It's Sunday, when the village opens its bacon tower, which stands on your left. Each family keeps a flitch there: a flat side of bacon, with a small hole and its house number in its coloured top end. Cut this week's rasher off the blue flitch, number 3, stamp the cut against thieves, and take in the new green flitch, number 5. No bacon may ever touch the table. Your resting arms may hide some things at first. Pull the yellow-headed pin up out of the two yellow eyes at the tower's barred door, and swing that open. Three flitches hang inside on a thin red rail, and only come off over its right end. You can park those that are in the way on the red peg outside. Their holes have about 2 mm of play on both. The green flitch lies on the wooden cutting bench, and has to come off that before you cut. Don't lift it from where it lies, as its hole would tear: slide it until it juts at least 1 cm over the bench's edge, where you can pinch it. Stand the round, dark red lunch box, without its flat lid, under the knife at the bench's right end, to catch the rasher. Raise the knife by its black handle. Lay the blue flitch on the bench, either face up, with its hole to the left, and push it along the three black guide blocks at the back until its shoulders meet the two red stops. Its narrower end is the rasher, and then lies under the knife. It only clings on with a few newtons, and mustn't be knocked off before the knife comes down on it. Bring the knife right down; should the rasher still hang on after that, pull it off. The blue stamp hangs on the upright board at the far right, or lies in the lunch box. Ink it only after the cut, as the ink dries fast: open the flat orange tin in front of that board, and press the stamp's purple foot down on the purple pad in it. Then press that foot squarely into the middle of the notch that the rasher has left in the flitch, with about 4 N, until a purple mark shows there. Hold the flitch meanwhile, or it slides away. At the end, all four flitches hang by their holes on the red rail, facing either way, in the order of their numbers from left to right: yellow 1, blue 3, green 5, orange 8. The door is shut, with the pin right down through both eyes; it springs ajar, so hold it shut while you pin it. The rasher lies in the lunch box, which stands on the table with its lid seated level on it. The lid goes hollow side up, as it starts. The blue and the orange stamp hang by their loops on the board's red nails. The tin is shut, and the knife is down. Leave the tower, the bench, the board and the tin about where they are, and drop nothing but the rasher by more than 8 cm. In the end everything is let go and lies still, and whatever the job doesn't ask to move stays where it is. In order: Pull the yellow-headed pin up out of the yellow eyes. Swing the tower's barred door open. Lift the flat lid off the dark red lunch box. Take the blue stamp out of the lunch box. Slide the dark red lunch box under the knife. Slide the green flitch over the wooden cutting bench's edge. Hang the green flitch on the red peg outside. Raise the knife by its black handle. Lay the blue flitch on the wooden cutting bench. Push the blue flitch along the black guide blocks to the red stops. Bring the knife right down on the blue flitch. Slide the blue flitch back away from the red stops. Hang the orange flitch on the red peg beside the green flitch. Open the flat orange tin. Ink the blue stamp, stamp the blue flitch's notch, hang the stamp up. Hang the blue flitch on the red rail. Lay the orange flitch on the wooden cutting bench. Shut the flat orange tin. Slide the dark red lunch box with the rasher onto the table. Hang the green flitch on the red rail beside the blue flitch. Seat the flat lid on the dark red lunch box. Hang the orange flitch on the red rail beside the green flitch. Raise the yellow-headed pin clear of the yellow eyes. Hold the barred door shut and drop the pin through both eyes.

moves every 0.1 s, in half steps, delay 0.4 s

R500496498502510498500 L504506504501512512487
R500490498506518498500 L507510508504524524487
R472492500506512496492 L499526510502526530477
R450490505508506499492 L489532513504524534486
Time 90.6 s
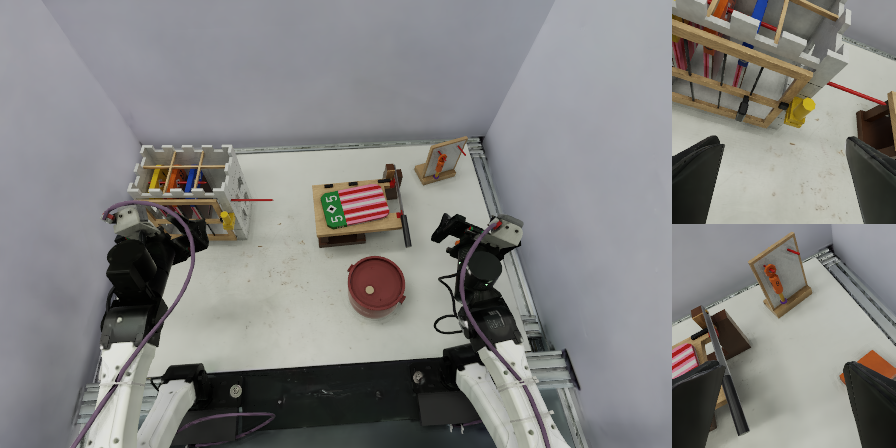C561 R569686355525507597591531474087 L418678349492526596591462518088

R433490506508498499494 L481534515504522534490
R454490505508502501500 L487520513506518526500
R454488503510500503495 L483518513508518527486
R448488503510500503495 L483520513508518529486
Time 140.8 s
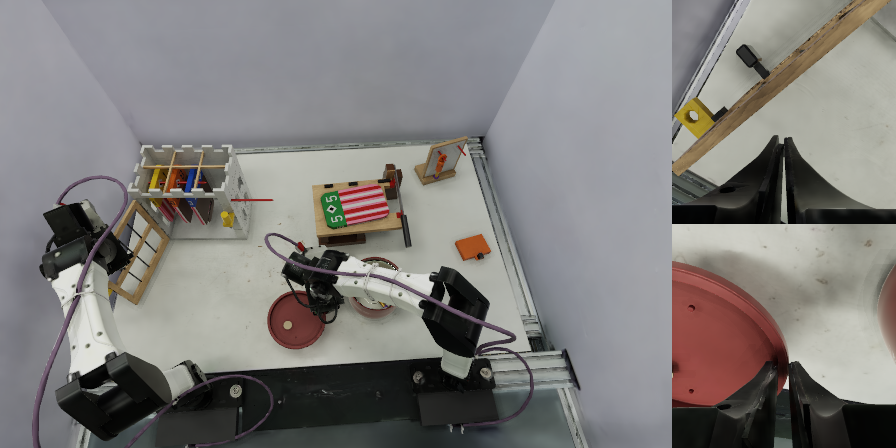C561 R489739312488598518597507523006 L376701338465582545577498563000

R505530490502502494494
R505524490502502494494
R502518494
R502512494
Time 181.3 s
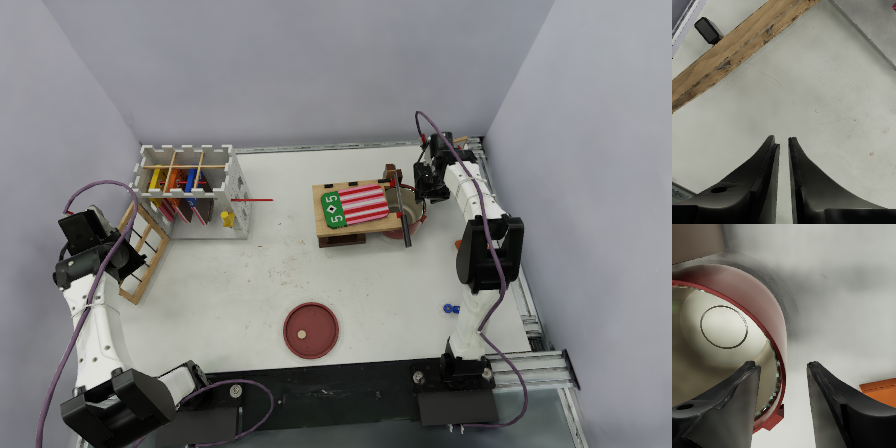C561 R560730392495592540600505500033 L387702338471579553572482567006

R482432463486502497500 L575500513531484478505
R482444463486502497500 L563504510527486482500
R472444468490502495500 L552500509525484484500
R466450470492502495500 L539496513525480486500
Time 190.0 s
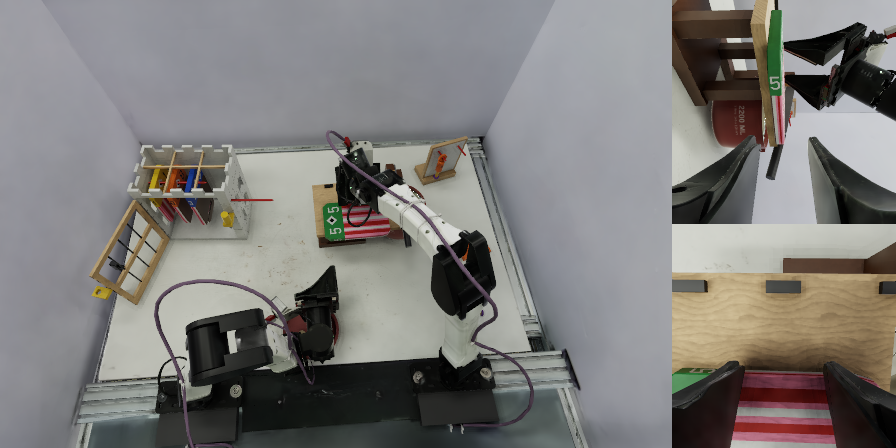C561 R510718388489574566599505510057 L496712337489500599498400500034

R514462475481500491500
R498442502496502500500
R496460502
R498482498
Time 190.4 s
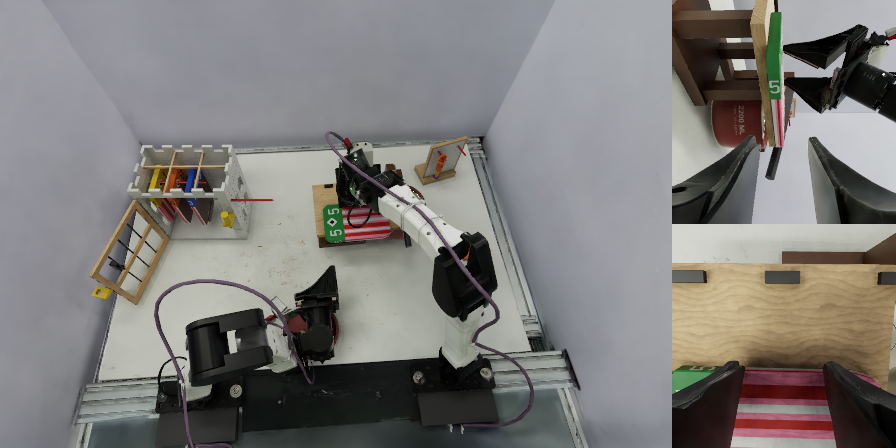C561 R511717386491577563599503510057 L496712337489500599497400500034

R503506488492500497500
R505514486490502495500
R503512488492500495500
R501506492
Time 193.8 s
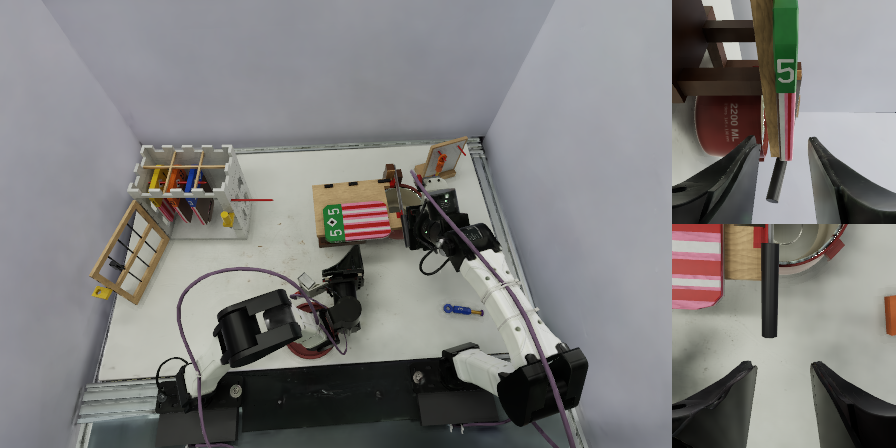C561 R549708352488576564599504513039 L511716353490500599497400500034

R523514479500502498500 L498494498
R521512481 L498494498
R517514483 L498494498
R511516485 L498492498
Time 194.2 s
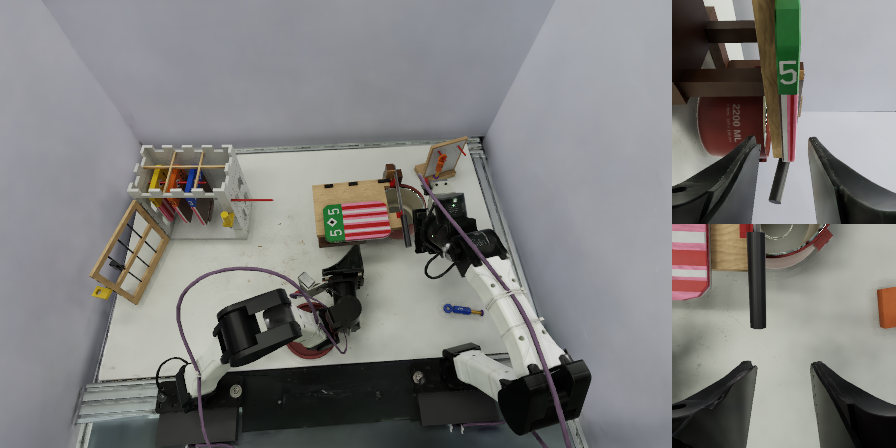C561 R552708350490575565599504511039 L511716353490500599497400500034

R509518487 L498494498
R507518486 L498494498
R507516488 L498496498
R507516488
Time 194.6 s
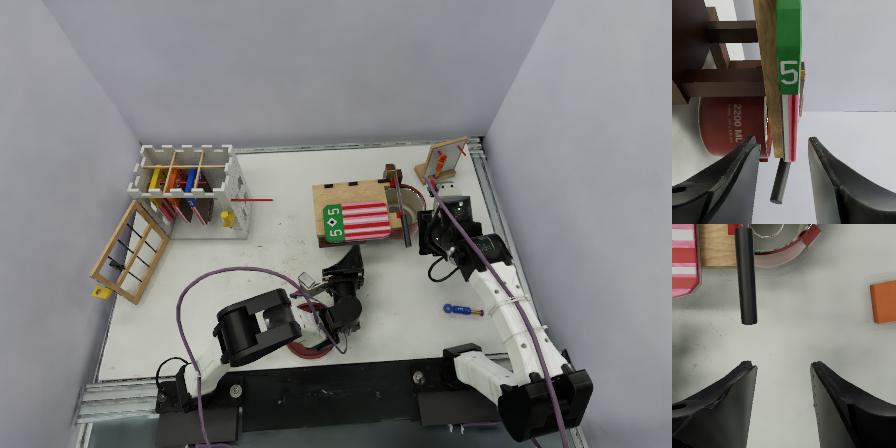C561 R554707349491575566600504509039 L511716353490500599498400500034

R505512492
R502506496
hold
hold
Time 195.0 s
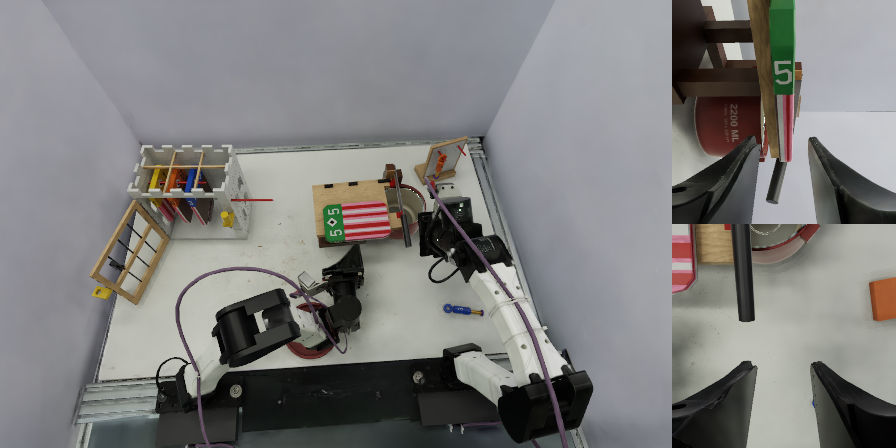C561 R554709348491576565600503509039 L511715353490500599497400500034

hold
hold
L504500506500502500500
L507500512500504500500
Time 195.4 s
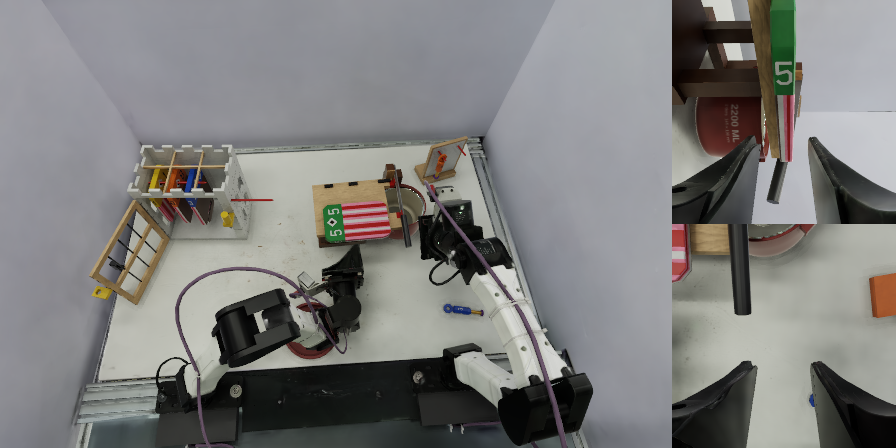C561 R555709347491576564599503511039 L511715353490500599497400500034

L504500524
L502500538
L499500548
L503498552500504500500
L505496544502502498500
L506498538
L506502526500500498466
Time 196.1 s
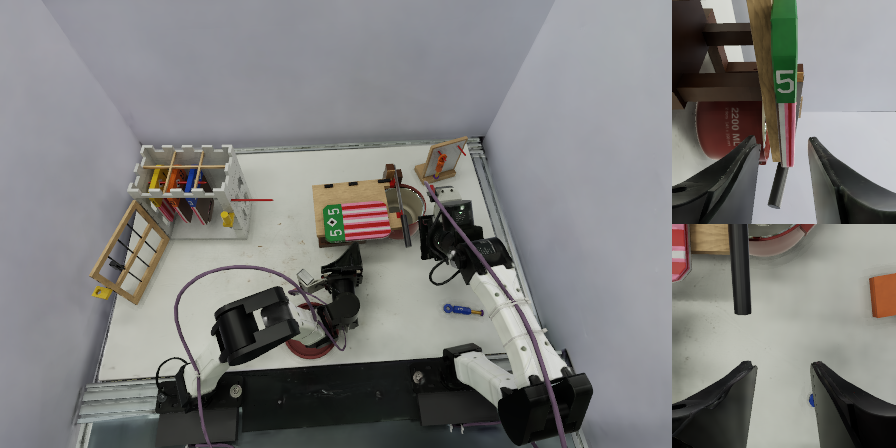C561 R555709347491576564599503511039 L510715356490500599498400500034

L509506519500502500466
L511508513500502500479
L511504511500502498487
L511504513500502498487
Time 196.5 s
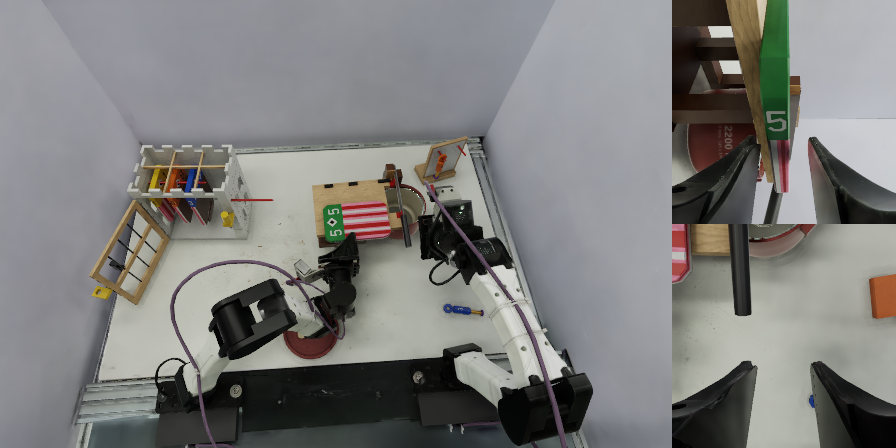C561 R555709348491576565599503511039 L508714361490500599497400499022

L511504513500502498487
L509502511500502500490
L506502506
L499488492500496502490
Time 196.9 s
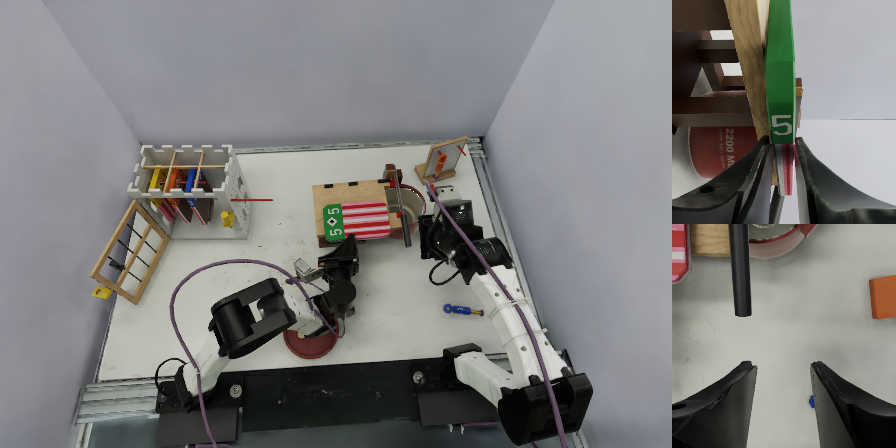C561 R555709348491576565599503511039 L509714362490500599498400500014

L493474480500492502490
L489454455499496512490
L484434435499498522490
L465420418498504536490
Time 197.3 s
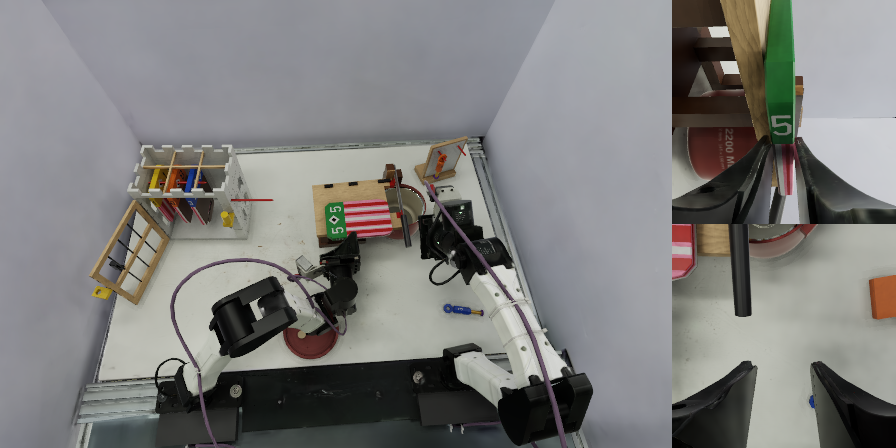C561 R555709348491576565599503511039 L510715363491500600498400500014

L449412413499508542490
L429422427499506546490
L418436439499504550490
L435462458499502542490
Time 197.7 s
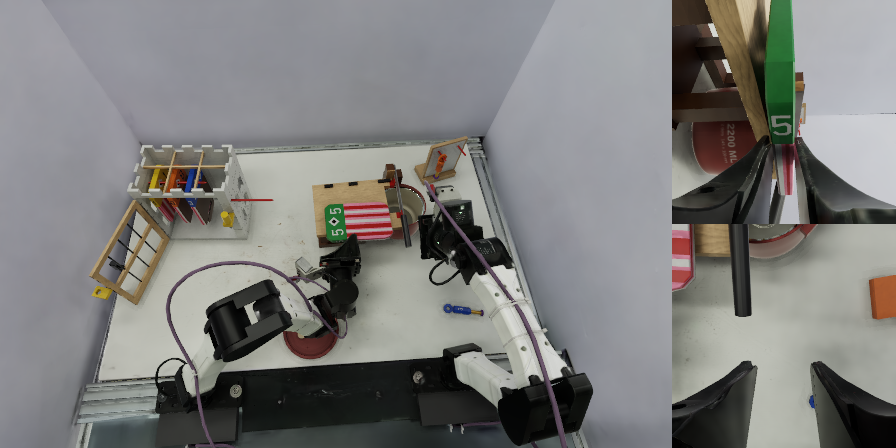C561 R555709348491576565599503511039 L510710357493501600508400502014

L438476460499506546490
L439480458497508550490
L433484456496510556490
L433472458499512554490
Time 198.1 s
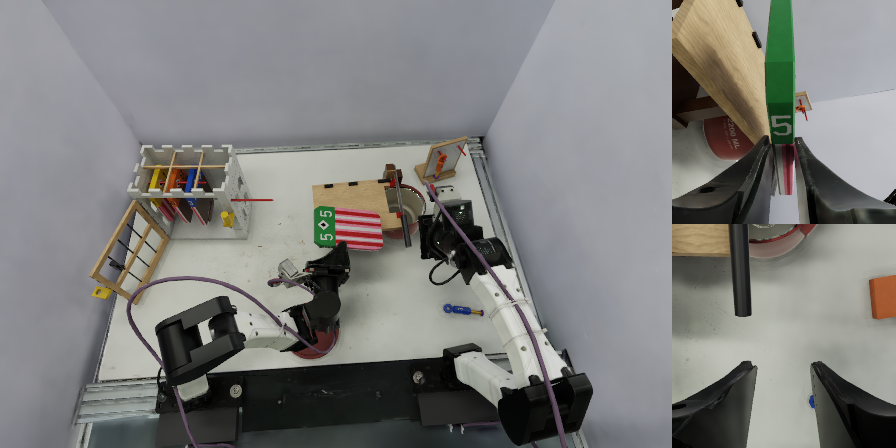C561 R555709348491576565599503511039 L500699348496500600527404502014

L440480464501512554490
L444500468498512560490
L446514472496512564490
L446518472496512566490
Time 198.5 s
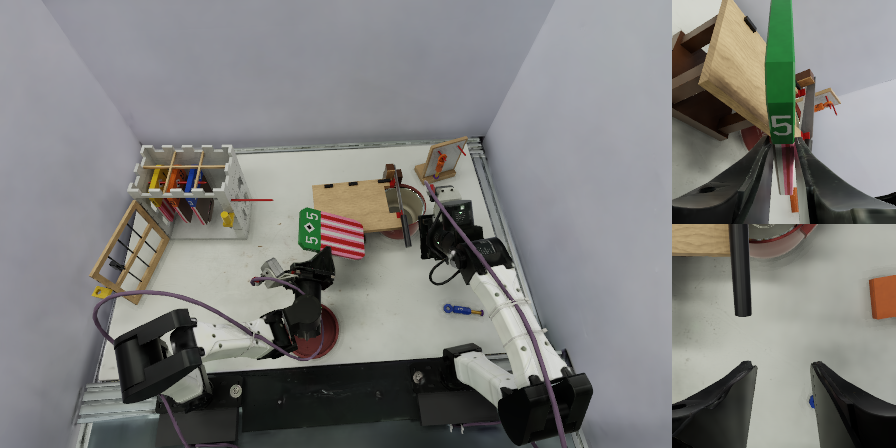C561 R555709348491576565599503511039 L491695343499501600548412502014

L443516476496512564490
L441516478498512564490
L443516482498510560490
L447514485500512558490
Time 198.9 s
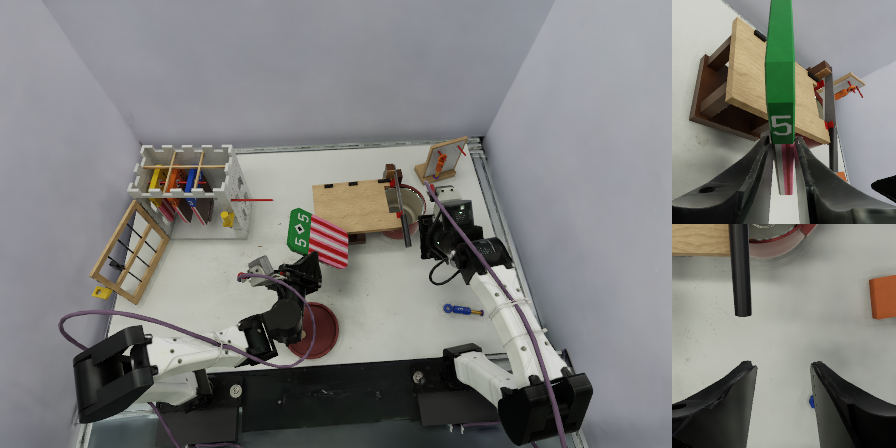C561 R555709348491576565599503511039 L485694339506503600570428498014

L454518491500512556490
L460520497503512554490
L470528506505512552490
L475532512505512552490
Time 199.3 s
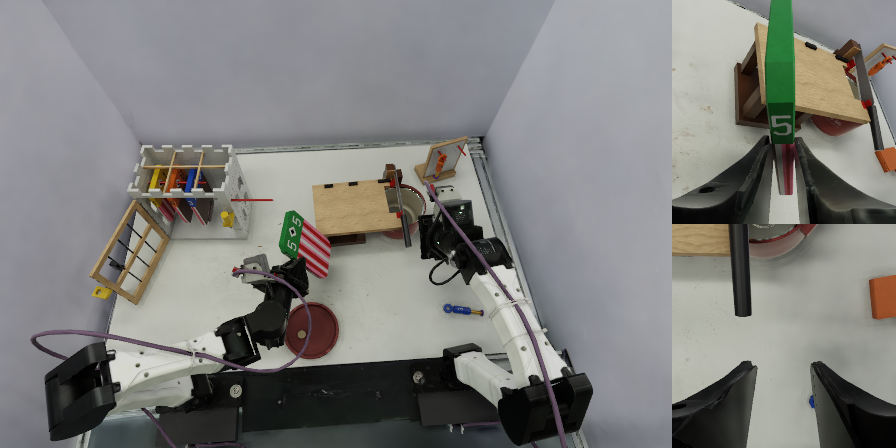C561 R555709348491576565599503511039 L478695336511506599586449494014

L482528525511510547490
L490520537515510541490
L496512558520504527490
L497496572527500512490
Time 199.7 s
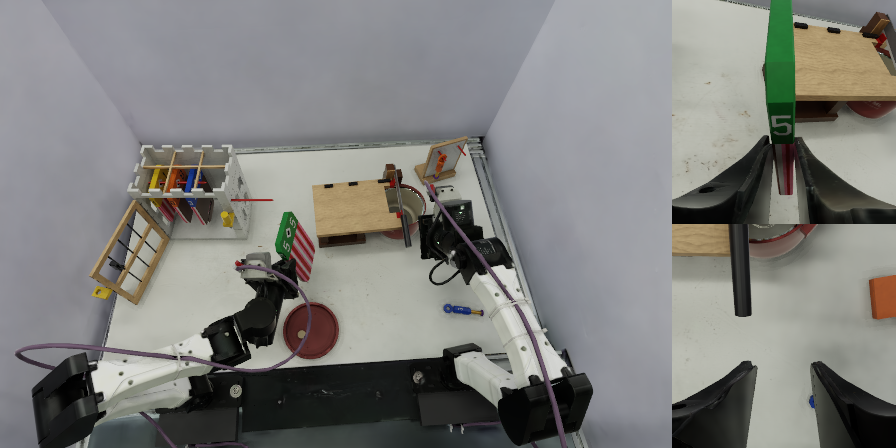C561 R555709348491576565599503511039 L474698337515510598595472488014

L499482582530496498490
L496474586533494492490
L500462566533494488490
L498458562531494486490
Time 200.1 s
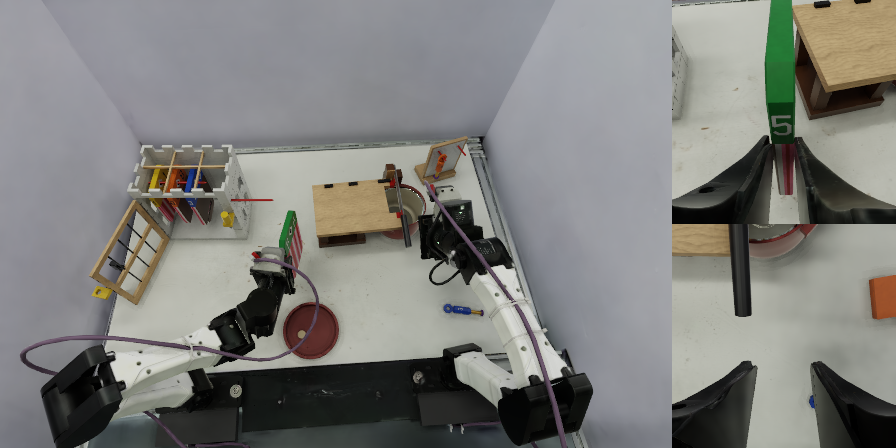C561 R555709348491576565599503511039 L472706345515512598599495486014

L500448556529492484490
L498448558527490484490
L497450544523492483490
L494458534521492487490
